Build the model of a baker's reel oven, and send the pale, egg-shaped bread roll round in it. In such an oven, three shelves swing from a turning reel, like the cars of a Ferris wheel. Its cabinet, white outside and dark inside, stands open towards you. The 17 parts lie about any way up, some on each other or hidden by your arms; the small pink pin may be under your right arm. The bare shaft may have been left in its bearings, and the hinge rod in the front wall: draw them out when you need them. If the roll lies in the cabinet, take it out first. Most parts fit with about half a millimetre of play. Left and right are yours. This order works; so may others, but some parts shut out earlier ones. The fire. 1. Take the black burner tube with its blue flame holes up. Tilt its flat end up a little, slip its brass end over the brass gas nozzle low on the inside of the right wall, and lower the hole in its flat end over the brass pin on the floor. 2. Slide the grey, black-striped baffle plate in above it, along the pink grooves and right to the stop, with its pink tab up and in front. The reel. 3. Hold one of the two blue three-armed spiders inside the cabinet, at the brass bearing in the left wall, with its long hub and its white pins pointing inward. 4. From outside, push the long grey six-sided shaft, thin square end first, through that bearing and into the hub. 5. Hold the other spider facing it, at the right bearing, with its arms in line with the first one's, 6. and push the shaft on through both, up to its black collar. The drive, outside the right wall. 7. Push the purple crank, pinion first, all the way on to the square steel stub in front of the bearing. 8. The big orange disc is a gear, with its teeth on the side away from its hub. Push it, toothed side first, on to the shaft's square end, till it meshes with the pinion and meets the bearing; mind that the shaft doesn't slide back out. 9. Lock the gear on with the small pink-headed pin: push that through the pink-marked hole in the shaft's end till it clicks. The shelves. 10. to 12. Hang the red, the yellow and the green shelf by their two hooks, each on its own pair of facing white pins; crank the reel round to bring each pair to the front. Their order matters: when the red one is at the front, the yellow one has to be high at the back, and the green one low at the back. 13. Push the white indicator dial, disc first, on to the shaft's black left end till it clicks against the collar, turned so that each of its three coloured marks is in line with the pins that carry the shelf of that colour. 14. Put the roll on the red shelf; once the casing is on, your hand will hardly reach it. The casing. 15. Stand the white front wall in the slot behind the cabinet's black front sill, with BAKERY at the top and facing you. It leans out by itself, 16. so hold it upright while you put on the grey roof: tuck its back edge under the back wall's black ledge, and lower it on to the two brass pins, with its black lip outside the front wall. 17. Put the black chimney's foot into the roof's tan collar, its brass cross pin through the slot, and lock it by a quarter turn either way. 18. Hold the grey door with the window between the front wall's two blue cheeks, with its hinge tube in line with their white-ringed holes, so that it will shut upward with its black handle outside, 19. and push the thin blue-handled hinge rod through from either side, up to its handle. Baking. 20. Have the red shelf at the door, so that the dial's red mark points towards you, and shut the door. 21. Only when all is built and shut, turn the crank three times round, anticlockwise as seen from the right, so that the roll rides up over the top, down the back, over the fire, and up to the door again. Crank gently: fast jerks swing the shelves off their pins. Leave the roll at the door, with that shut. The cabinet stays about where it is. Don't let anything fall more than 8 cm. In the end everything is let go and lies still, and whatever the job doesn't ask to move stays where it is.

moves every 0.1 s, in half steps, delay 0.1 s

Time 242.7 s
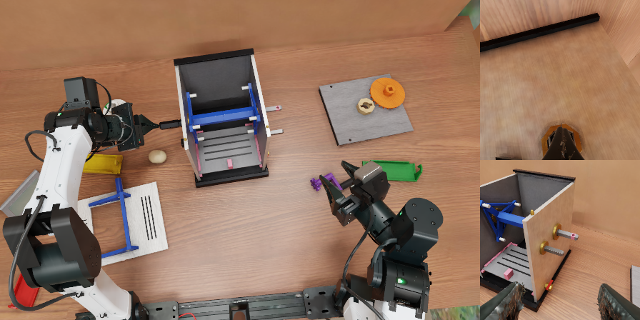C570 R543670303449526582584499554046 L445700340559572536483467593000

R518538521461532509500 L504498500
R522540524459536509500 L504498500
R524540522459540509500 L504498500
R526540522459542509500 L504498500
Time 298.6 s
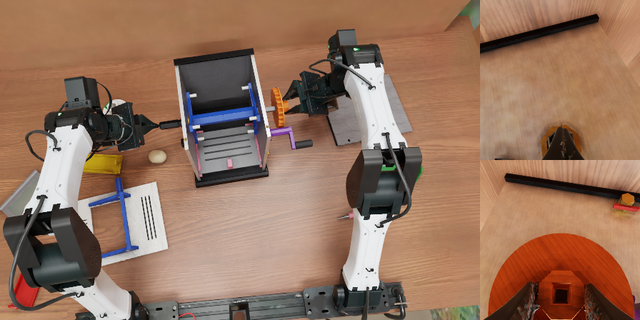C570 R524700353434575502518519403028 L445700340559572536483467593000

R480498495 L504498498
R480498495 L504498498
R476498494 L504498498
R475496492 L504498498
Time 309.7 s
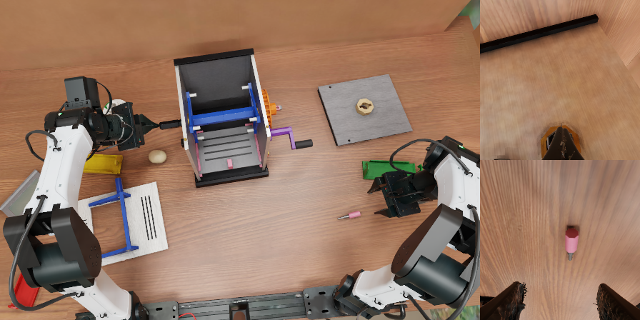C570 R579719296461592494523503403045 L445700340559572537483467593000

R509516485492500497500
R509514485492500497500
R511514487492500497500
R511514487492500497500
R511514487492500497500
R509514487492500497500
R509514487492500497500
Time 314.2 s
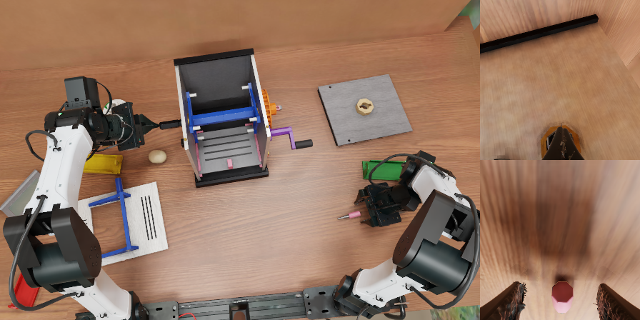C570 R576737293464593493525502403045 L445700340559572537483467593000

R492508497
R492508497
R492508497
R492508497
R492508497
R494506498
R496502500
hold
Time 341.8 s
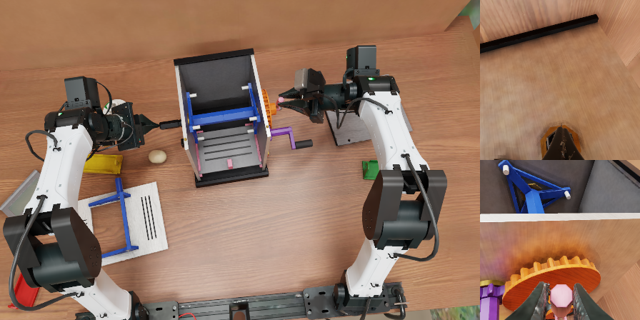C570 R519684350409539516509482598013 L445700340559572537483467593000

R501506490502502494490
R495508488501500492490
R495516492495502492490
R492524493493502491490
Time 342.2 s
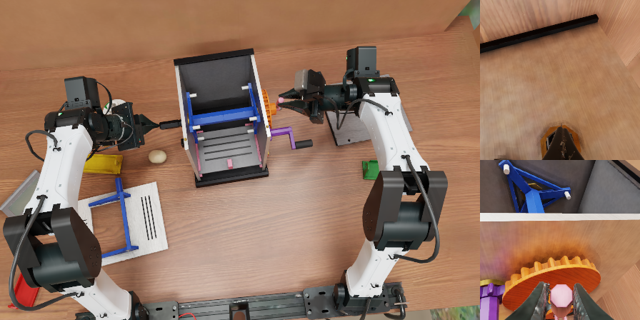C570 R519684349409538516509480598013 L445700340559572537483467593000

R494526504492502493490
R495526510492502493490
R497526510492502493490
R501524512494502494490
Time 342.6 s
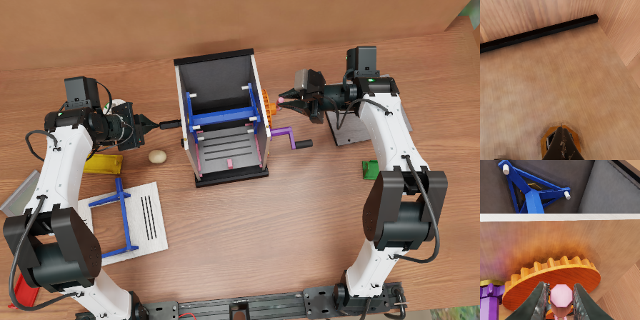C570 R519684350409538516510481598013 L445700340559572537483467593000

R507524515496502494490
R507524513498502494490
R503522508498500494490
R502520502501500492490
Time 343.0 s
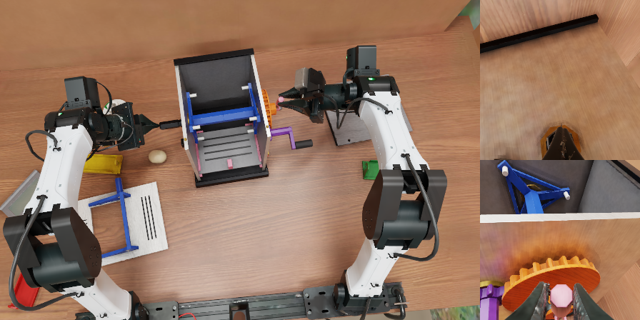C570 R519684350409538516510482598013 L445700340559572537483467593000

R500520500501500492490
R500520500501502492490
R502520500501502492490
R502520500499502492490
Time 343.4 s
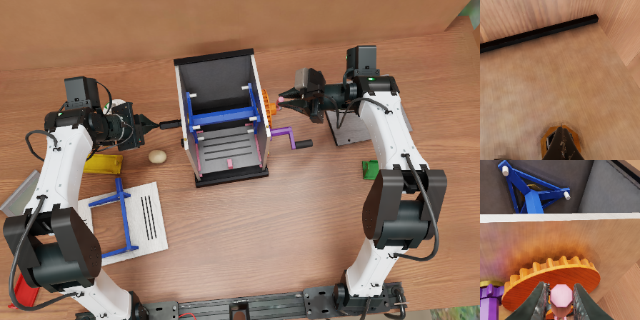C570 R519684350409538516510482598013 L445700340559572537483467593000

R502520500499502492490
R502520500499502492490
R502520500499502492490
R502520500499502492490
R502520500499502492490
R506520504499502492490
R511520511496502494490
R508512501501502492490
R507504492503502492490
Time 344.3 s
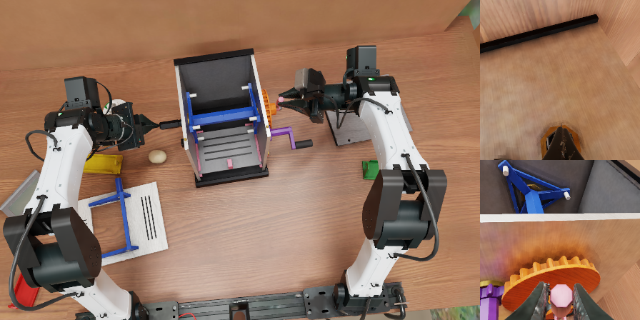C570 R519684350409538516510482598013 L445700340559572537483467593000

R501508488503502492490
R495510488501502492490
R493516489497502492490
R492522493493502491490
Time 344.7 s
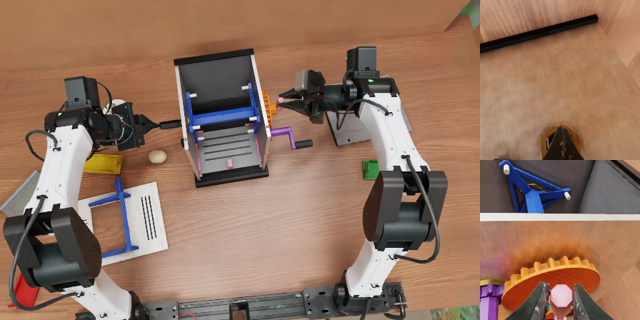C570 R519684349409538517509479597013 L445700340559572537483467593000

R494524502490502493490
R495526510490502493490
R495528512490502493490
R501526514492502493490
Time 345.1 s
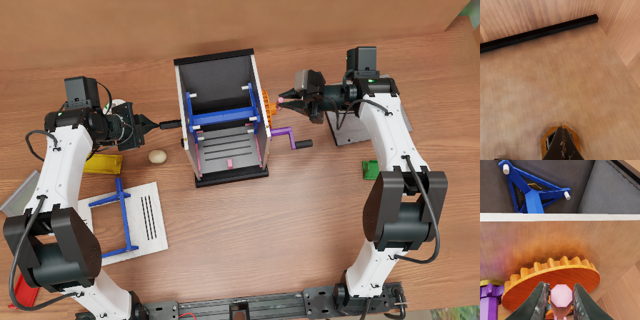C570 R519684350409538517510480598013 L445700340559572537483467593000

R507526515496502494490
R507526515496502494490
R505524508498502494490
R502522502501500492490
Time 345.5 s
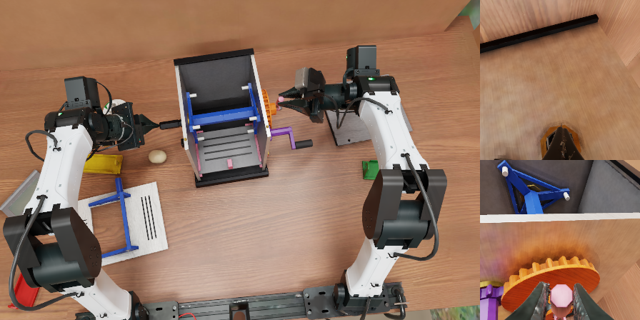C570 R519684350409538516510483598013 L445700340559572537483467593000

R500522498501500490490
R502522500501502490490
R502522500501502492490
R502522500499502492490
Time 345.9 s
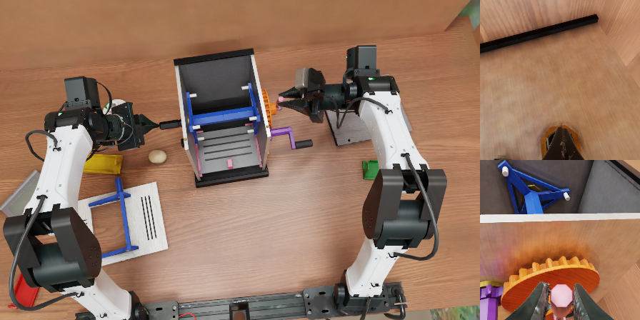C570 R519684350409538516510482598013 L445700340559572537483467593000

R502522500499502492490
R502522500499502492490
R502522500499502492490
R502522500499502492490
R502522500499502492490
R500514498499500492490
R498506498500500494490
R500496496500500494490
R500488496500500494490
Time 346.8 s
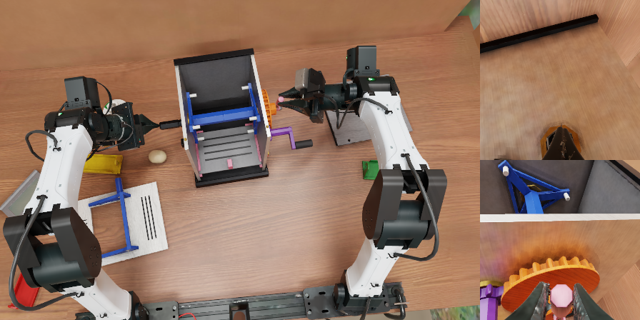C570 R519684350409538516509481598013 L445700340559572537483467593000

R500482496502500494490
R502476498
R502478498
R502480500
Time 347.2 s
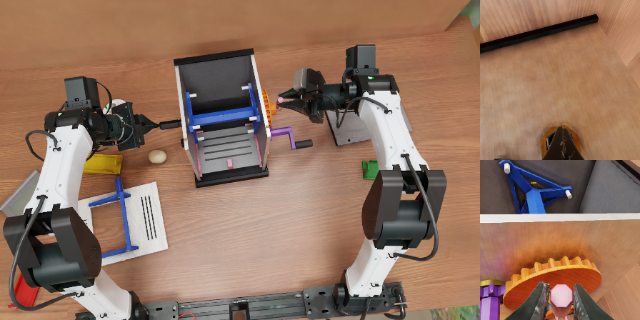C570 R518684349410540516509482598013 L445700340559572537483467593000

R502486502
R502490504
R502492502
R502494502
R502494502
R502494502
R502494502
R502494502
R502494502
R502494502
R502494502
R502494502
R502494500
R502494500
R502494500
R502496500
R502494500
R502496500
R502494500
R502494500
R502494500
R502494500
R502494500
R502496500
R502496500
R502494500
R502494500
R502494500
R502496500
R502494502
R504494502
R504496504
R504496504
R504498504
R504500504
R504502506
R504504506
R504506506
R504508506
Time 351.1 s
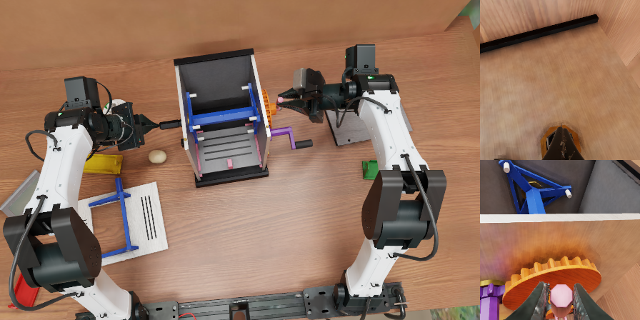C570 R518684350410540516509481598013 L445700340559572537483467593000

R504510506
R504512504
R504512504
R504512502
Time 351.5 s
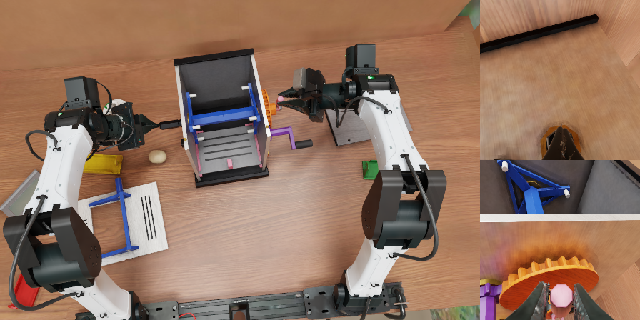C570 R518684350410540516509480598013 L445700340559572537483467593000

R504512502
R504512502
R504512502
R504512502
R504512502
R504512502
R504512502
R504512502
R502512502
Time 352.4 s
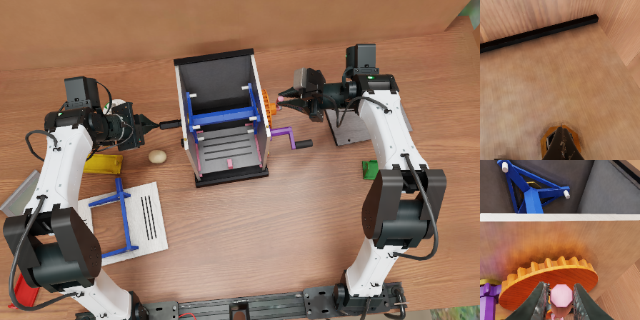C570 R518684350410540516509480598013 L445700340559572537483467593000

R502512502
R502512502
R508516507496504494490
R511522509495506492490
R508512501497504492490
R505504490499504492490
R501506488499504490490
R497508488497504490490
R495518490495504490490
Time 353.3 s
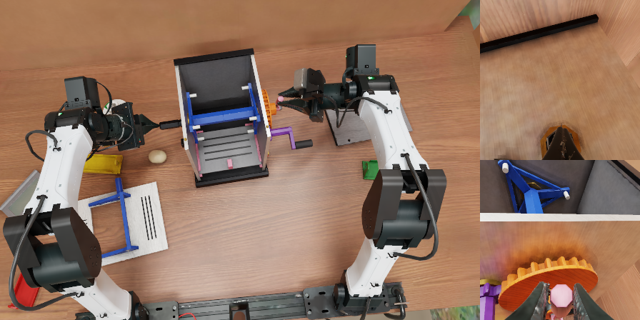C570 R518684350409539516509479597013 L445700340559572537483467593000

R495528492493504489490
R496528502491504491490
R497526508491504491490
R497526510491502491490
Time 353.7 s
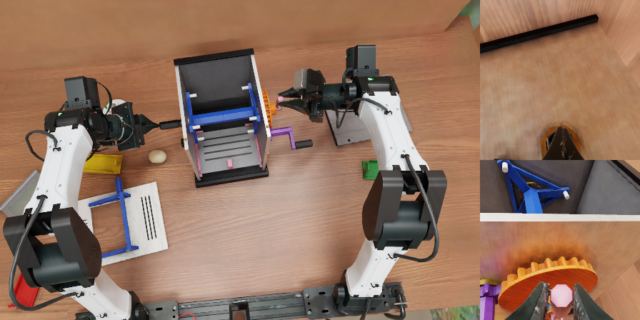C570 R518684350410539517509479597013 L445700340559572537483467593000

R503526510493504491490
R509526511497504492490
R506524504497504492490
R504522498497504490490
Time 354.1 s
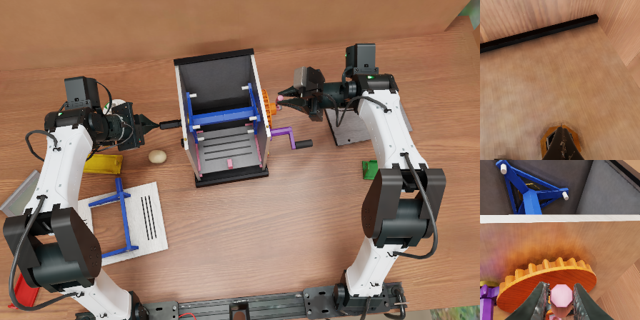C570 R518684351409539516509480598013 L445700340559572537483467593000

R502522496497502490490
R502522496497502490490
R504522496499504490490
R504522496497504490490
R504522496497504490490
R504522496497504490490
R504522496497504490490
R504522496497504490490
R504522496497504490490
R502514494497502492490
R502504494498502494490
R503496492499502492490
R503488488499502492490
R505482488499502492490
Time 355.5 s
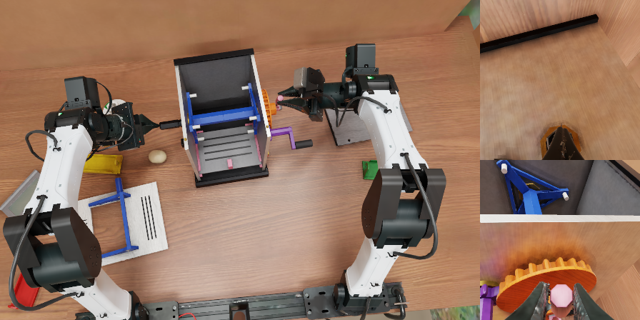C570 R518684350409539516509480598013 L445700340559572537483467593000

R505476488500502494490
R505478492502502494490
R504480494504502496490
R500480496
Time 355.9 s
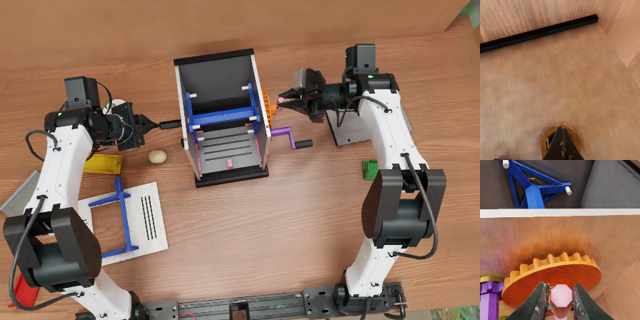C570 R519685350410542516509482598013 L445700340559572537483467593000

R500486496
R500488494
R502490494
R502486494
R502486494
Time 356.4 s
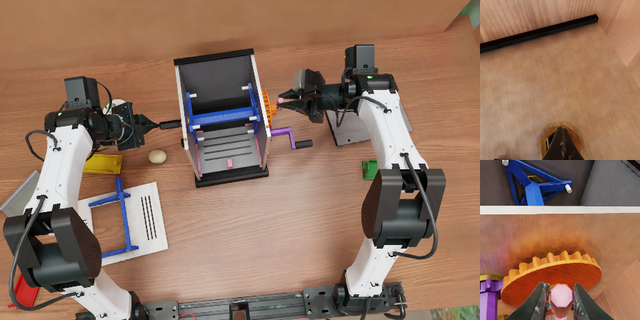C570 R519685350411542516508481598013 L445700340559572537483467593000

R502486494
R502486494
R502484494
R502484494
R502486494
R502486494
R502486494
R502486494
R500486494
R500486494
R500486494
R500486494
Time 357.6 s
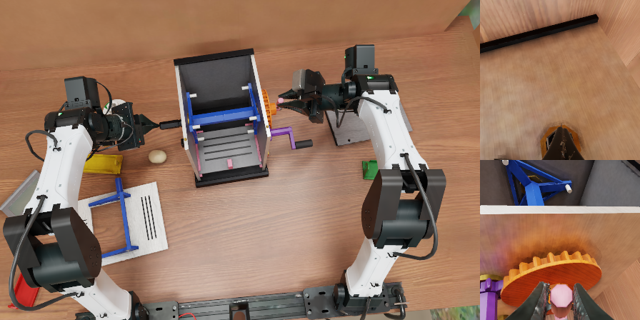C570 R519685350411542516508481598013 L445700340559572537483467593000

R500486494
R500486494
R500486494
R500486496
R500486496
R498486496
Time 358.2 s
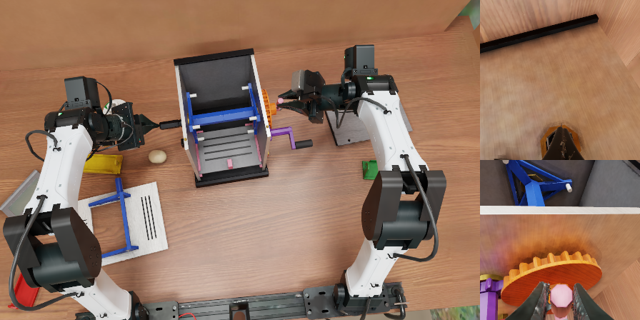C570 R519685350411543516508480598013 L445700340559572537483467593000

R498486498
R498486496
R500486496
R500486496
R500486498
R498486498
R498486498
R498486498
R500486496
R498488496
R500488498
R500490498
R498490498
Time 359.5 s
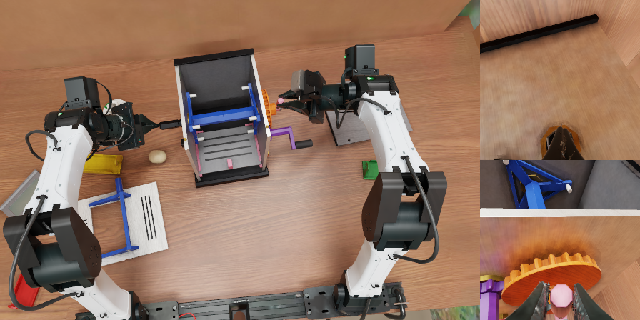C570 R519685349411543517508479597013 L445700340559572537483467593000

R498492498
R498490500
R496490500498500504490
R496492500
R496496500498500506490
R496498500496500506490
R496500500496500506490
R496502500498500506490
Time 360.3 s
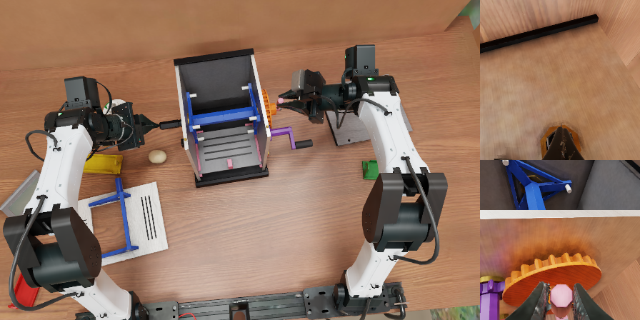C570 R519685349412543517509480598013 L445700340559572537483467593000

R496504500
R496502500
hold
R498502500498498504490
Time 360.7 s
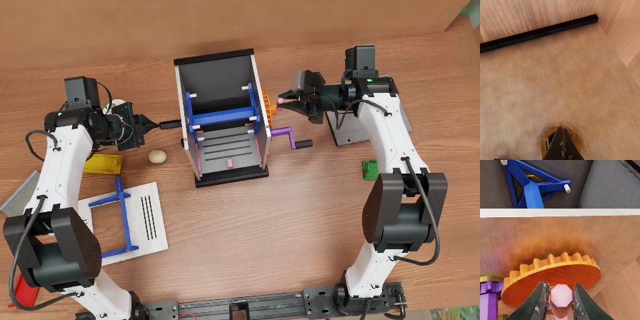C570 R519685349411543518510479597013 L445700340559572537483467593000

R498504500498498502490
R498504500
R498502502
R498502502
R498502502
R498502502
R498502502
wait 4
R498502504
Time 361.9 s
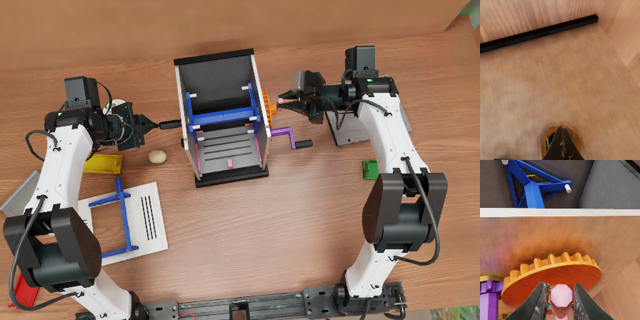C570 R519685349411543518509479597013 L445700340559572537483467593000

R498502504
hold
hold
hold
hold
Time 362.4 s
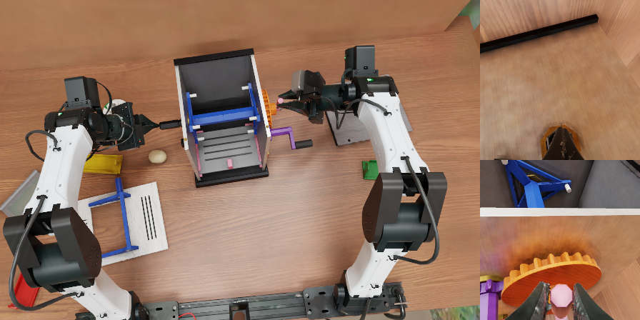C570 R519685350411543517509480597013 L445700340559572537483467593000

hold
hold
hold
R508510507
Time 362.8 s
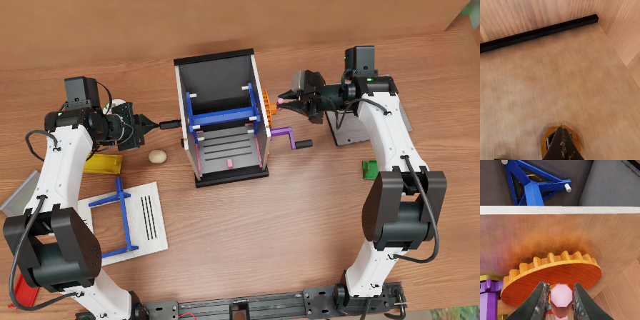C570 R519685350411543517509480598013 L445700340559572537483467593000

R515522513496502502490
R510514501500502500490
R505504490504502496490
R499506488505500492490
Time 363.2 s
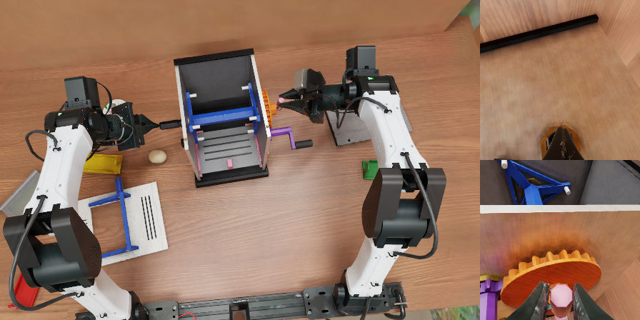C570 R519686350410540516510482598013 L445700340559572537483467593000

R495506486503500492490
R495514490501502492490
R497524492499502492490
R498524500499502492490
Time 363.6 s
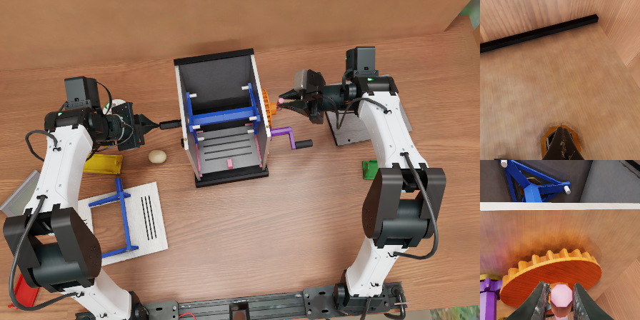C570 R519686350410540516510482598013 L445700340559572537483467593000

R500524506499502492490
R499522508499502492490
R505522510498502494490
R509522511500502494490
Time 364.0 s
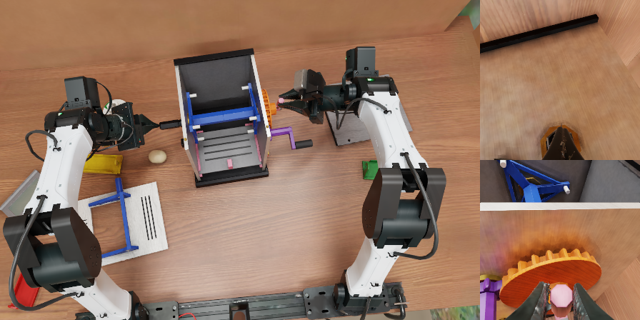C570 R519686350410540516510483598013 L445700340559572537483467593000

R508518505502502494490
R504516500505502492490
R500516496505500490490
R502516496505502490490
R504516498505502490490
R504516498505502490490
R504516498505502490490
R504516498505502490490
R504516498505502490490
R504516498505502490490
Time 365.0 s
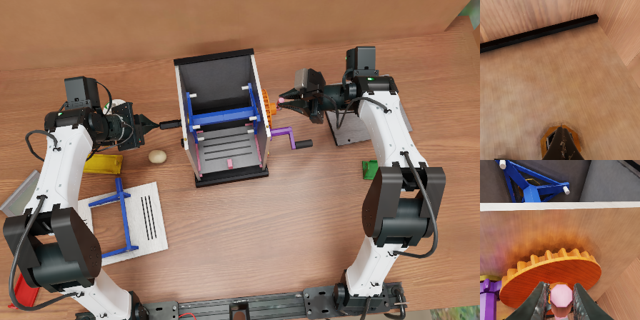C570 R519686350409539516510484598013 L445700340559572537483467593000

R502516498505502490490
R502516498505502490490
R502516498503502490490
R504516498503502490490
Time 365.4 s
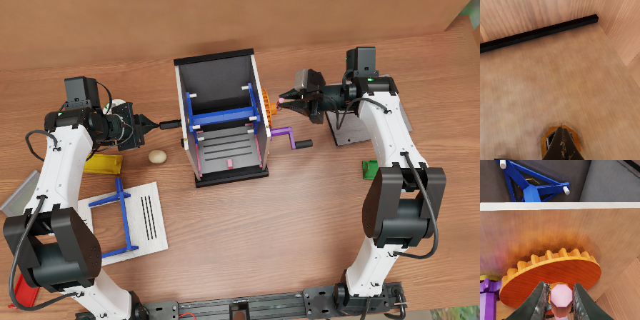C570 R519686350409539516510483598013 L445700340559572537483467593000

R504516498503502490490
R508518503503502492490
R511522509501502492490
R510514499505502492490
R507506488507500490490
R499508486505500490490
R493510485505500490490
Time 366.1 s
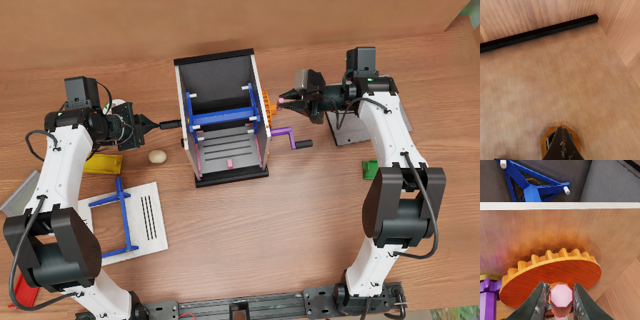C570 R519686350409539516510482598013 L445700340559572537483467593000

R495518490501502490490
R493522491497502490490
R496524502495502492490
R497528510495502492490
